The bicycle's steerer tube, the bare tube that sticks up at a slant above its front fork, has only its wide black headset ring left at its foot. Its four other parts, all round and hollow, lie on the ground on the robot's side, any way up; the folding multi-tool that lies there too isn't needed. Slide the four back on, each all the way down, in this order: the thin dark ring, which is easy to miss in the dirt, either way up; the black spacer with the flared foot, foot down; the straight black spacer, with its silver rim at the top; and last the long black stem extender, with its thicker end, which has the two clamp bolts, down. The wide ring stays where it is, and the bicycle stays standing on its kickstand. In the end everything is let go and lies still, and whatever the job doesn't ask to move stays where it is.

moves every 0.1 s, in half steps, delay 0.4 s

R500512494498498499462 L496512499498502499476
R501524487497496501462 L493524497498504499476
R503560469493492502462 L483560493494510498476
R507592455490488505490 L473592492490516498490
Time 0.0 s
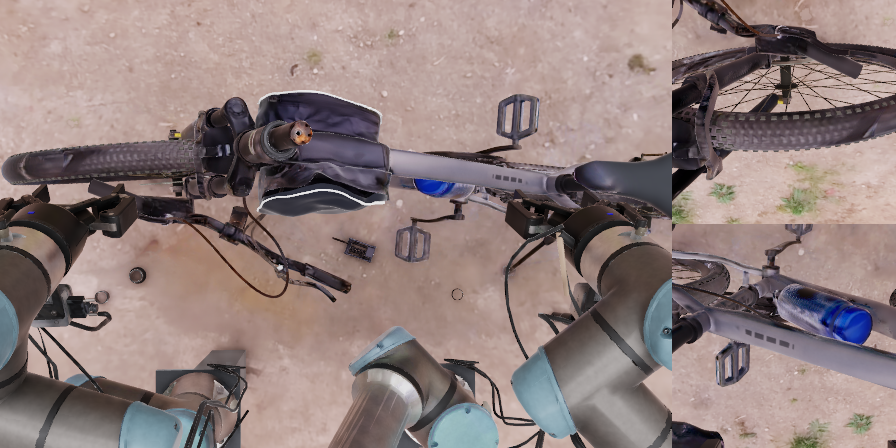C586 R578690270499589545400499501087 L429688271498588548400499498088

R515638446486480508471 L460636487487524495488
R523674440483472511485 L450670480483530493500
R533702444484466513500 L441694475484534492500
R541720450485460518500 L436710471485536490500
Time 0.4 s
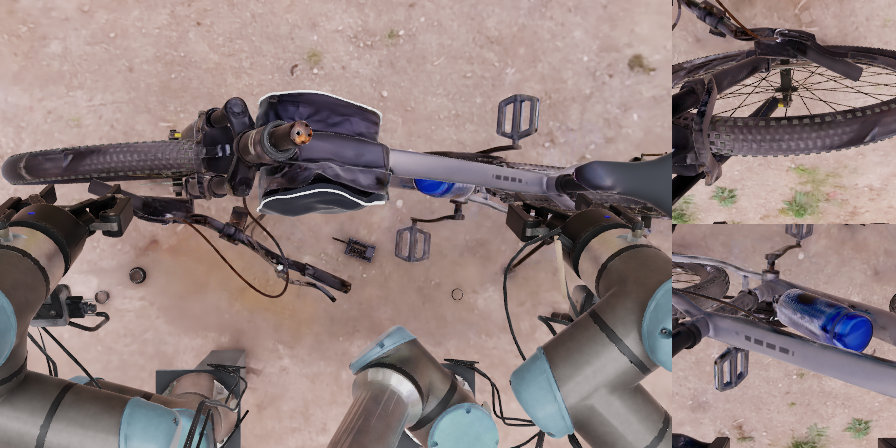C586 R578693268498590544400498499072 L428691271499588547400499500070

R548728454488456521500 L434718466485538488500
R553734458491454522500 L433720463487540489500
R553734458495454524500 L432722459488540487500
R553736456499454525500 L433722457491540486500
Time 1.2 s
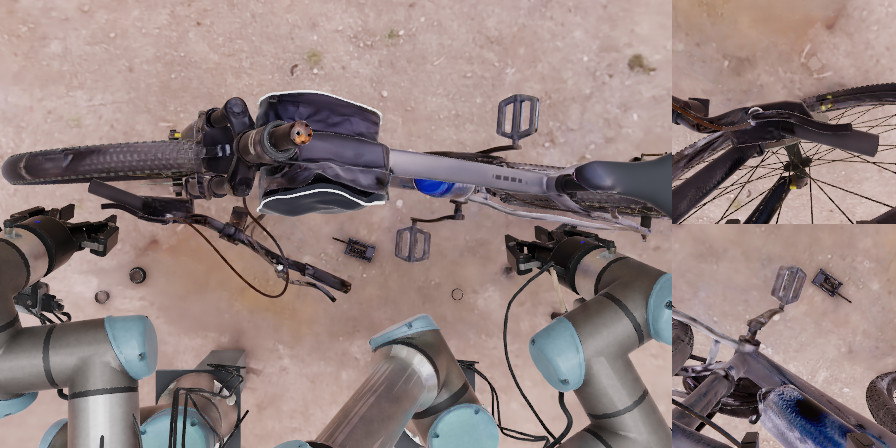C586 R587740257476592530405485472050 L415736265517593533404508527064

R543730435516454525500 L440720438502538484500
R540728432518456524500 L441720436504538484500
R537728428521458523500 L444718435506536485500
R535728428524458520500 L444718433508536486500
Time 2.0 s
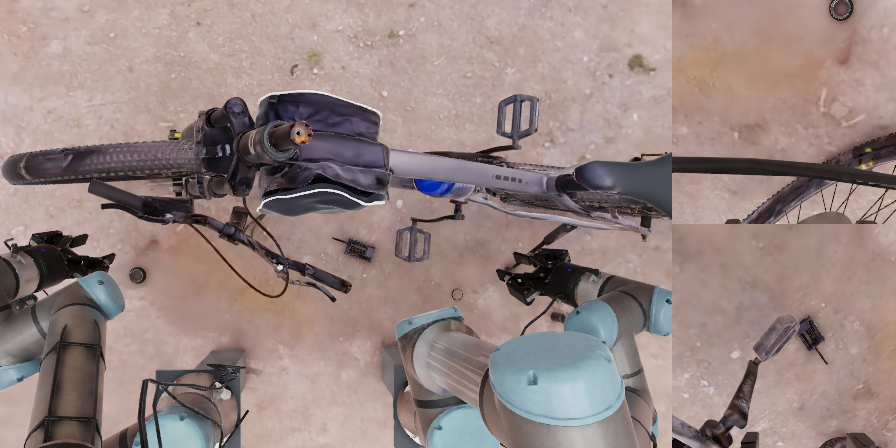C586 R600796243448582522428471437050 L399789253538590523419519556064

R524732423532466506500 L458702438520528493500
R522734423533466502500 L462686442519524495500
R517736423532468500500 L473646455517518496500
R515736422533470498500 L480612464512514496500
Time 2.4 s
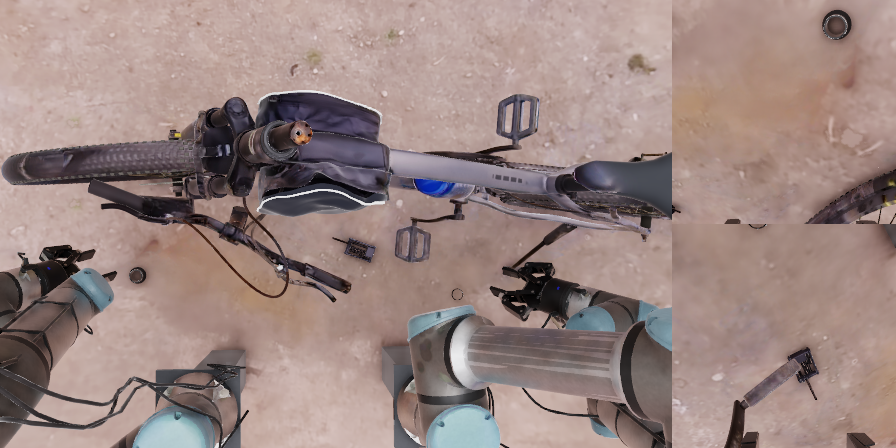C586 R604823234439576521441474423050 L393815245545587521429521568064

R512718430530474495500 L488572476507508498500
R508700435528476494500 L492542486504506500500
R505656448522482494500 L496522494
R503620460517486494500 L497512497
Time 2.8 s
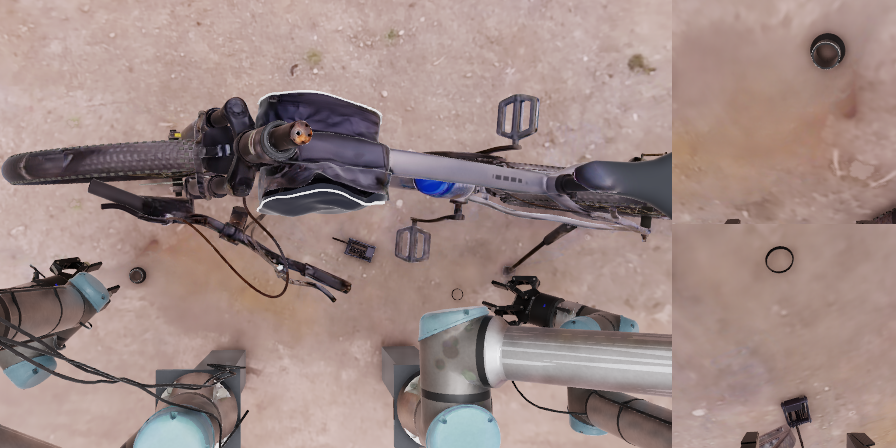C586 R607851225434572522453485413050 L388838238550584522438517576064

R501578475510492495500 L498506499
R501546486507496498500 L498504499
R501526492
R501514496
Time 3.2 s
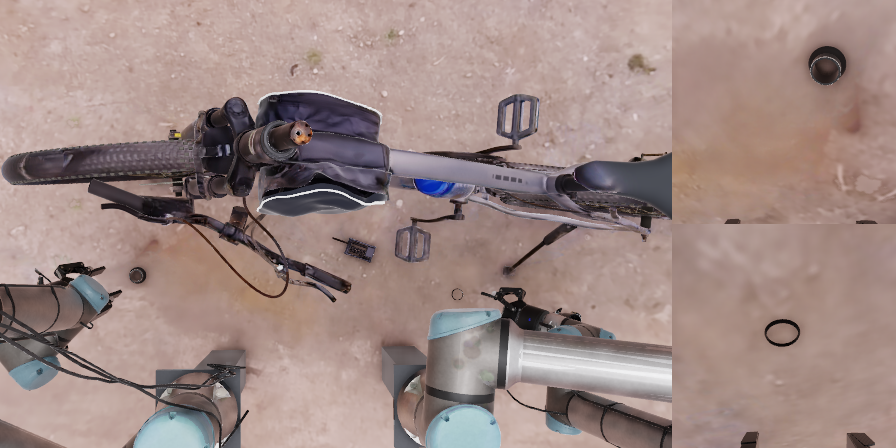C586 R609875217434571524462496408050 L387844236551583523440516578064

R501508498
R501504498
hold
hold
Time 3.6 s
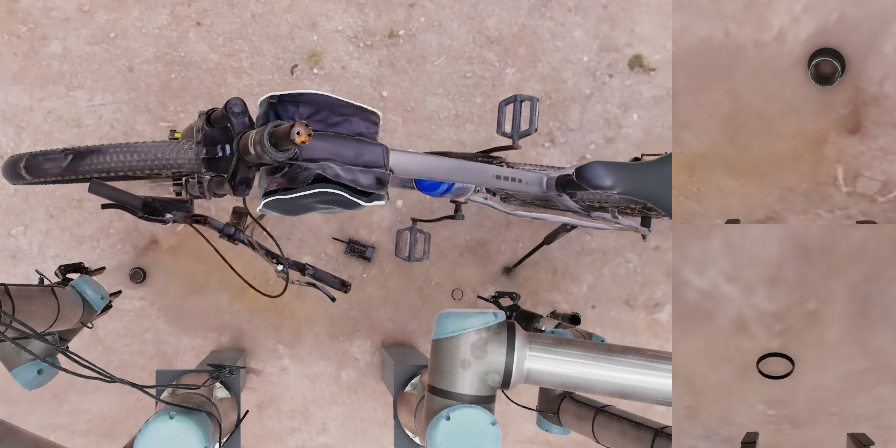C586 R609882215434571525464500407050 L387845235551583523440515579064

hold
hold
hold
L497510501503504499492
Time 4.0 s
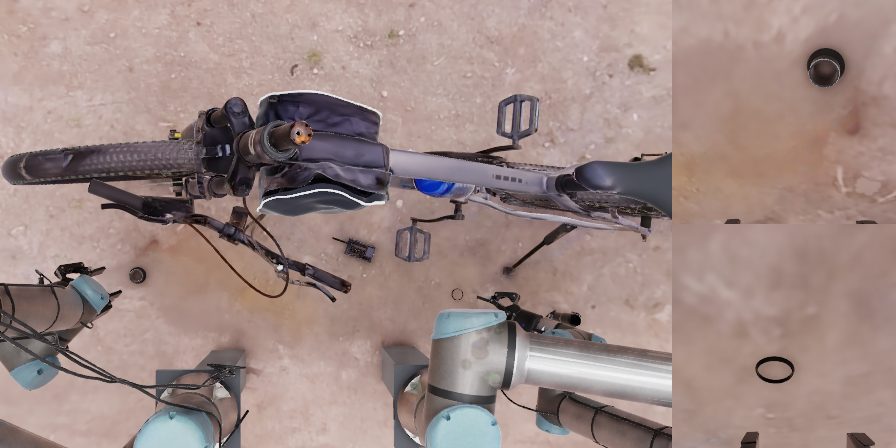C586 R609883215434570525464500407050 L387845235551583523440515579064

L495522502503508499492
L489560502508520497492
L484592502510530495490
L478638502517544494500
L473672502523554492500
L474680501526556493500
L475678499526556493500
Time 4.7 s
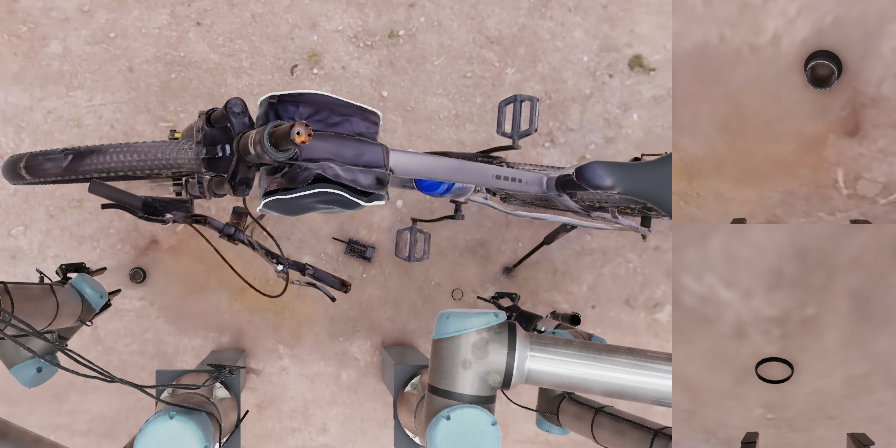C586 R609883215434570525464500407050 L386848236552582522443514581057

L481646499524544494500
L486614497519534497500
L493576497512522496500
L494546498507514498500
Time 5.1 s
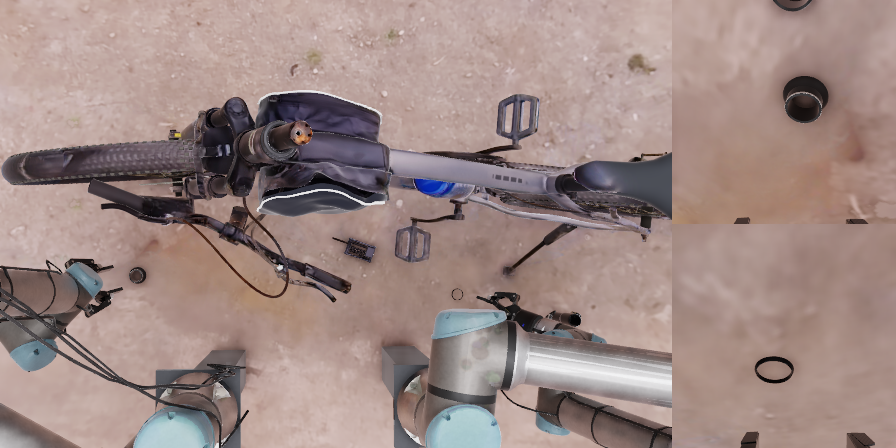C586 R609882215434570525464500407050 L383866236558579518461508592054

L499526497503508499500
L499512497
L501506498
hold
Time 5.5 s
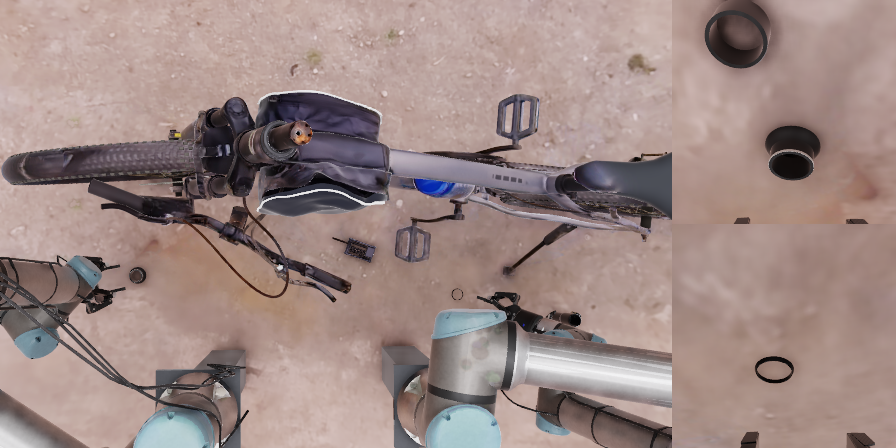C586 R609882215434570525464500407050 L381881236562577515476501597054

hold
hold
hold
hold
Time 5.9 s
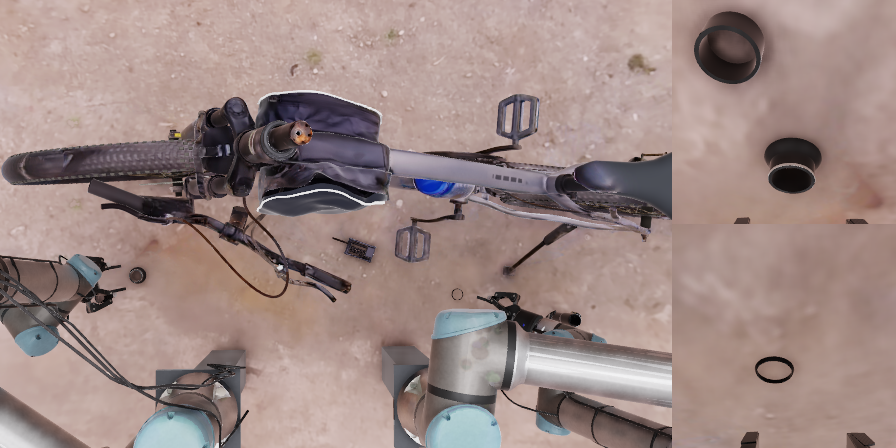C586 R609882215434570525464500407050 L381883236563577514478500598054

hold
R497506503500496500500 L504506501503502499500
R495512507500492500500 L506514500503506497500
R489530517499484502500 L516536502508514495500
R483546526501476503500 L525554501513522490500
R474566535500466504500 L533568502514522491500
R466580543502460505500 L542578503512520492500
R461584539500464504500 L537568504508514495500
R455584532500472504500 L533556504506510496500
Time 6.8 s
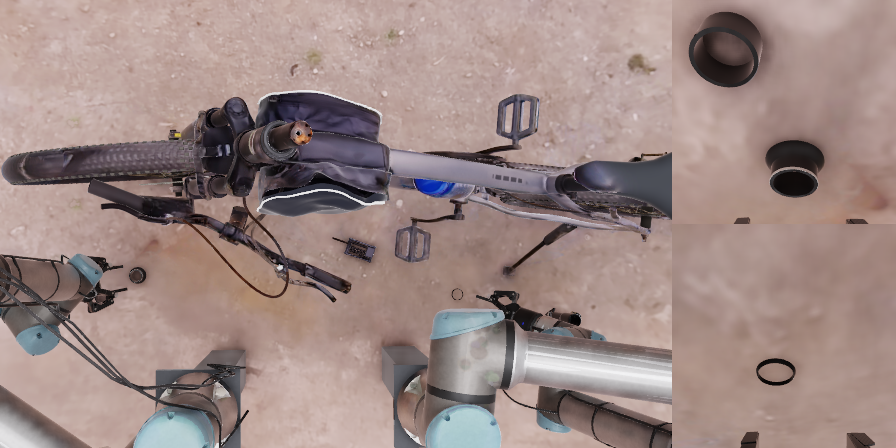C586 R609884216433570523467500406050 L382885236564576513481499598054

R461568523500482504500 L522536504503506497500
R464554514501488503500 L514522503
R476536508499494502500 L507512503
R485522505 L504506501
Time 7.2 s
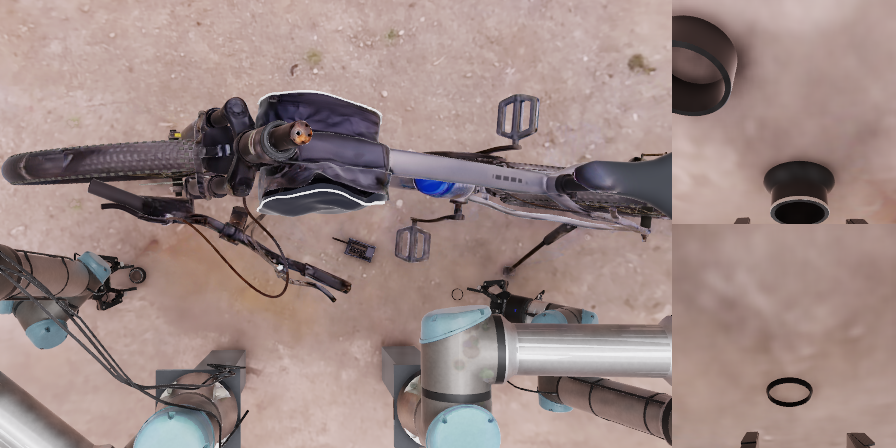C586 R605892220429569514481500402050 L386893236568573511489495599054

R490512503500498500460 L502502501502500501460
R496506500500500500460 L500500500502500501460
R496504500500500500460 L499500502502500501460
hold
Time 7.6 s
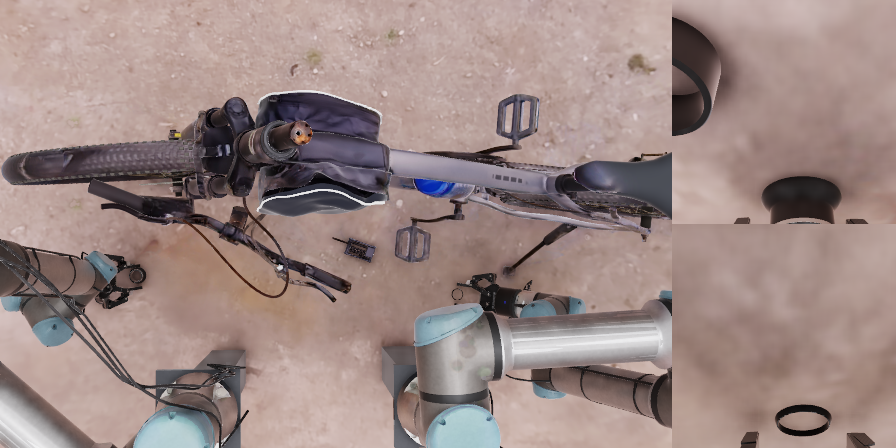C586 R601899222428568509487500401050 L388897236569572510491494599054

R498502499500500500460 L501500498500500500460
R498500499500500500468 L501500498500500500464
R498500499500500500468 L501500498498500499464
R498500499500500500468 L501500498498500499464
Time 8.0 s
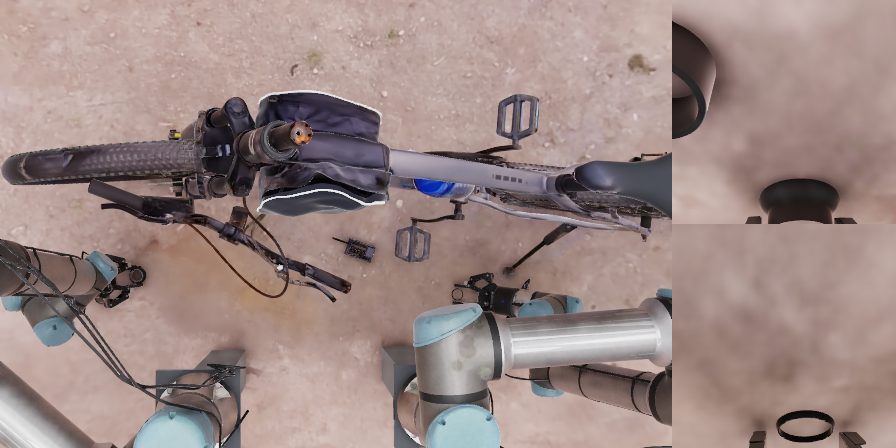C586 R601900223428568509488500401037 L388897237568572511491493599039

hold
hold
hold
hold
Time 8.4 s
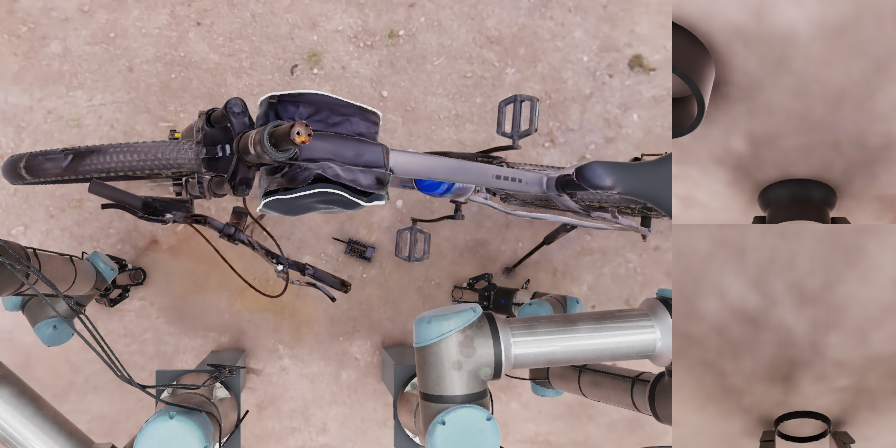C586 R601900223428568509488500401032 L388897237568572511492493599036

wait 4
R500488500 L497486501
R500474500 L497474501
R497436503497502501490 L500434504500498500490
R497400507497504501490 L507398505498496499490
R489356522490512503490 L517352511492488499490
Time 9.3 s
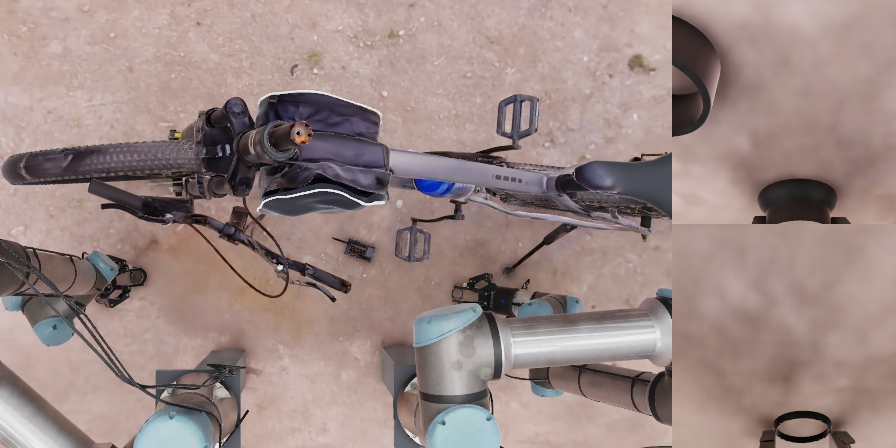C586 R601900223428569509488500401032 L389897236569572510491494599036

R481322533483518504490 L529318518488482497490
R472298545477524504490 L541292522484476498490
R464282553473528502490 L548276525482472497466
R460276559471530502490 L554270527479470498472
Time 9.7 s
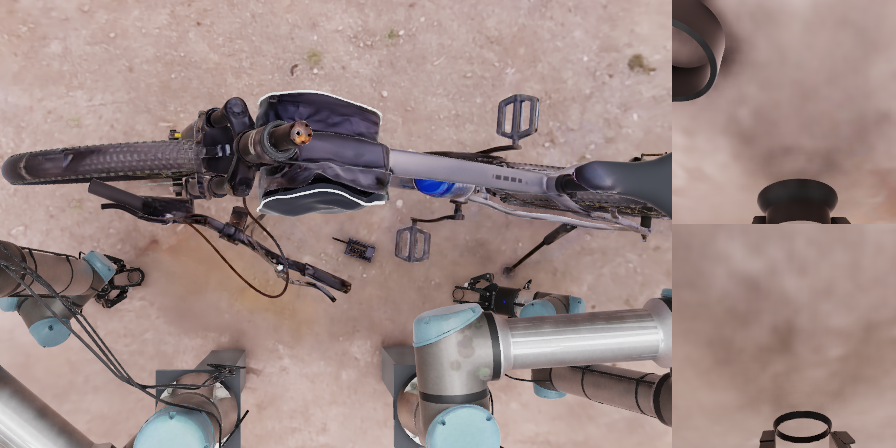C586 R600894223428568509487499401032 L388891236569572510491495599036

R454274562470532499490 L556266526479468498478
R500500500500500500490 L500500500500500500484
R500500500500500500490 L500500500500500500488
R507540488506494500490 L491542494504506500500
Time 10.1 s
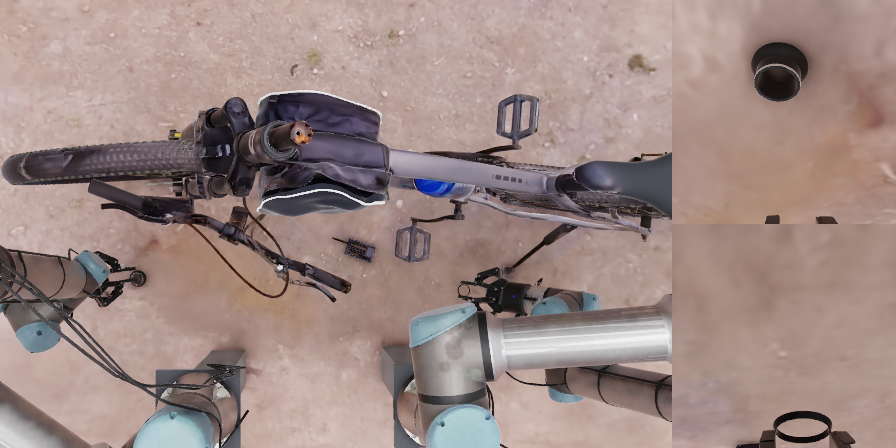C586 R598871228427568510478491403032 L392867239568572511482501598019

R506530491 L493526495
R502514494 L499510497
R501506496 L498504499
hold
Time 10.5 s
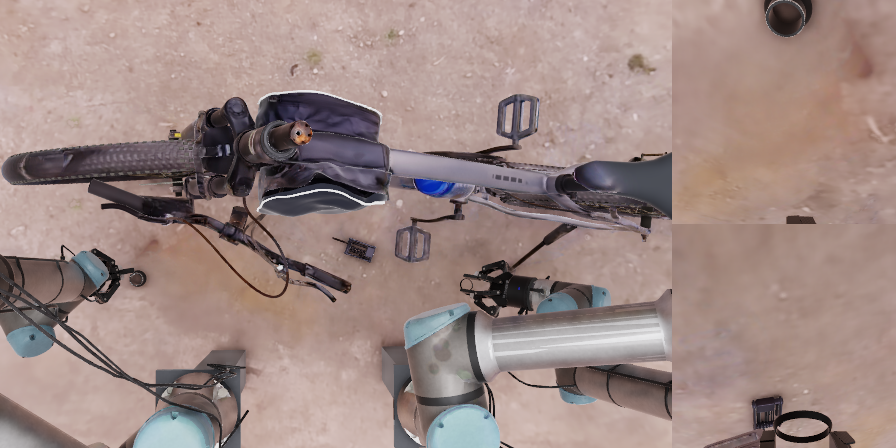C586 R595859232428569510472485405032 L395854241568573512476506597000

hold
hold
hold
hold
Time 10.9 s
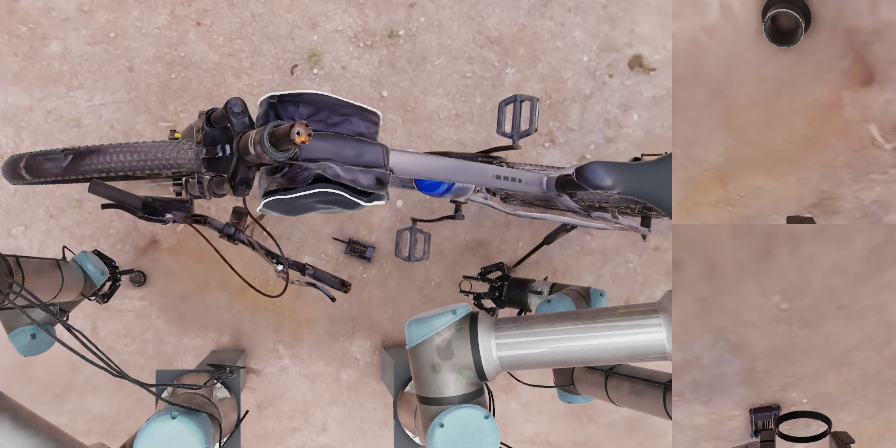C586 R596861231428568510474487404032 L395857240568573512477505597000

hold
L494512498499502502540
L487524495500502504540
L465562484500508511540
L445596476502512518540
L429624468502516522540
L418642462503520525530
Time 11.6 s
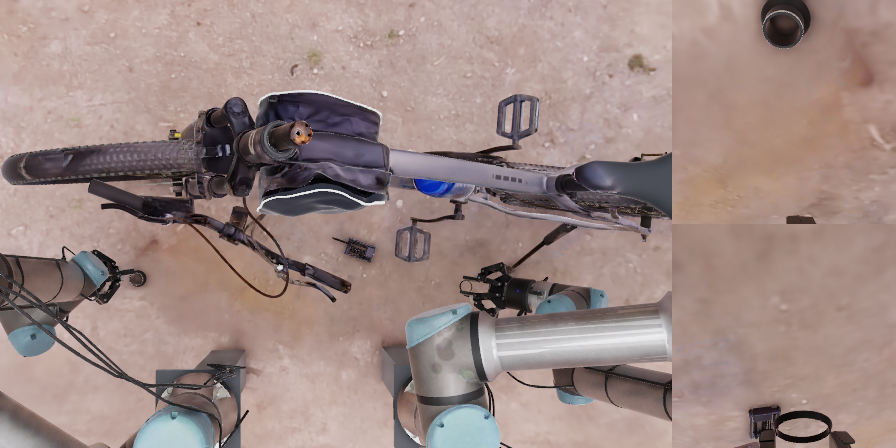C586 R596861230428568510474487404032 L394857240568572512478505597000

L428626465502518522517
L441606470502514518516
L460570480501510513507
L477544489502506507500
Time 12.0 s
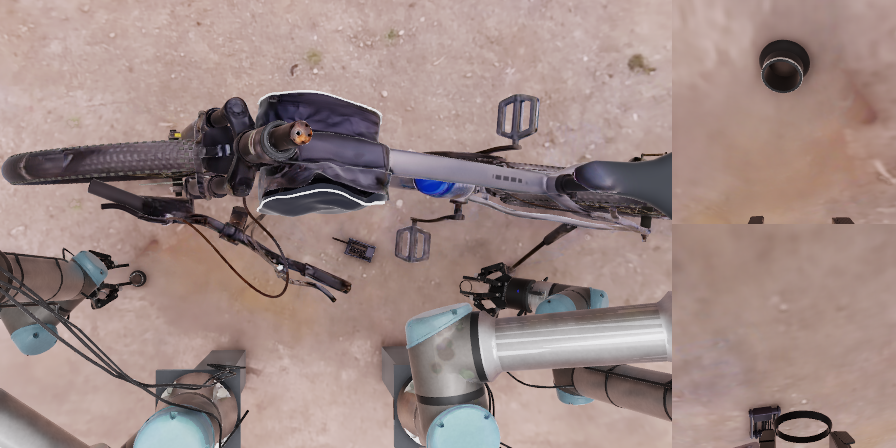C586 R596861230428568510474487404032 L389867238564576510481503598040

L488524493
L493512497
L496506499
hold
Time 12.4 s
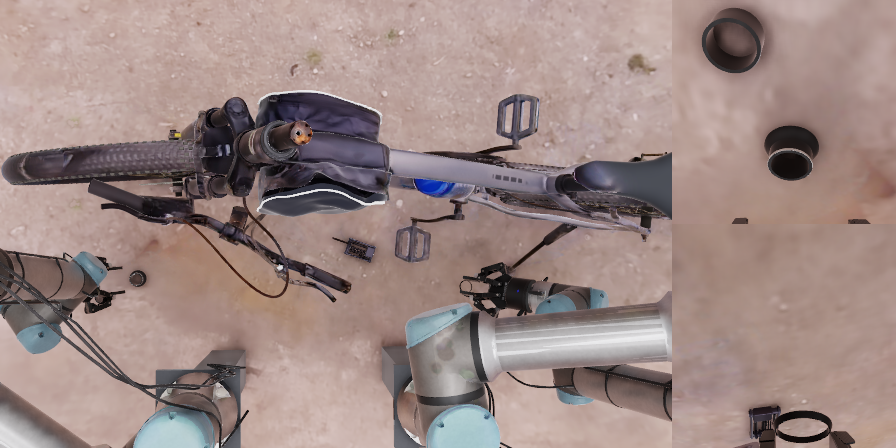C586 R596861230428568510474487404032 L381880234558581507488501599056

hold
hold
hold
hold
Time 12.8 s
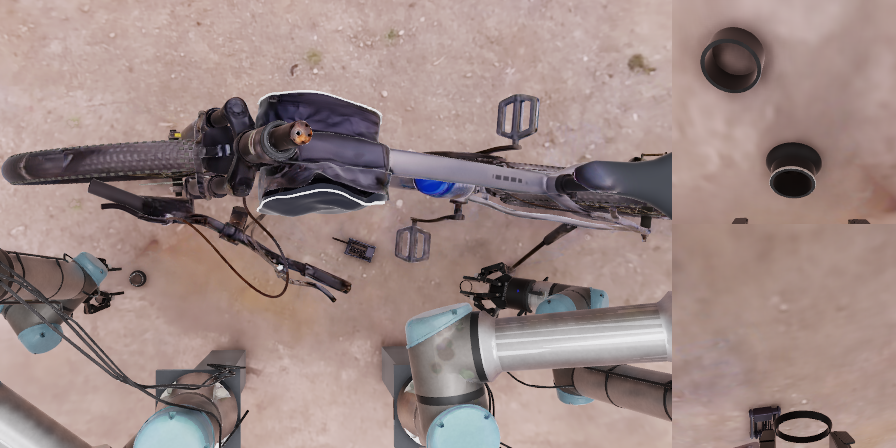C586 R596861230428568510474487404032 L380882234557582507489500599056

L504506500501502498500
L506514500502504494500
L519536501508510486500
L529556503513516477500
L539570505514518475500
L545580505513516477500
L542570503508512484500
L537558504506508490500
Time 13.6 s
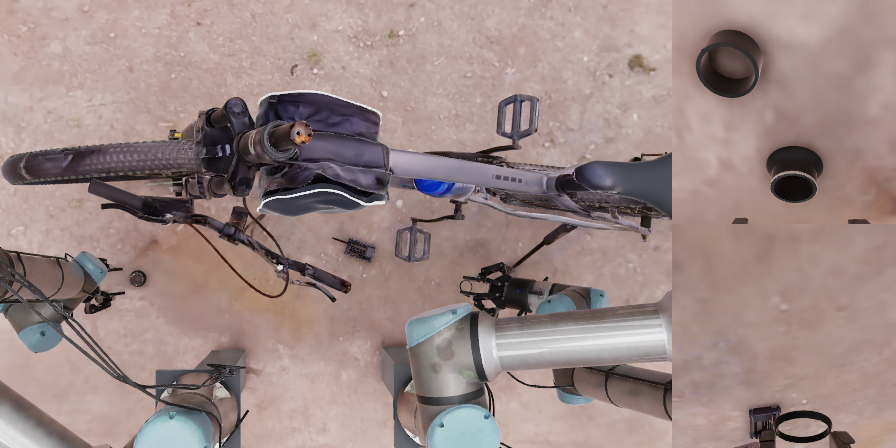C586 R596861230428568510474487404032 L381884234559580506491499600056

L527538502502504494500
L516524502
L510512502501500498460
L506506502501500498460
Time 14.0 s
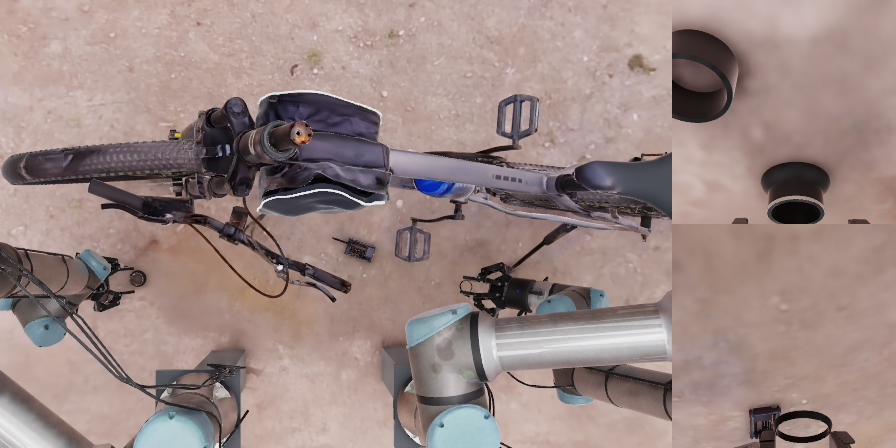C586 R596861230428568510474487404032 L385893234567574506497494600056

L504502501501500498460
hold
L502500501500500500460
L502500501500500500465
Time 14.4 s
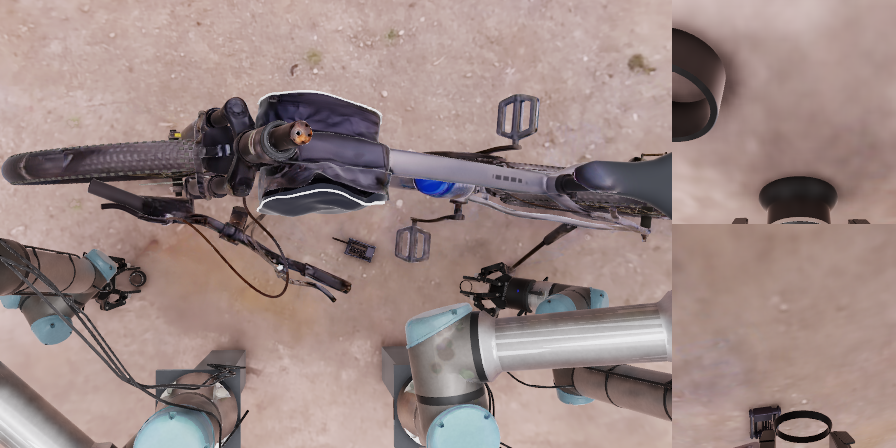C586 R596861230428568510474487404032 L388897234568573506498494600056

L500500500500500500465
L500500500500500500465
hold
hold
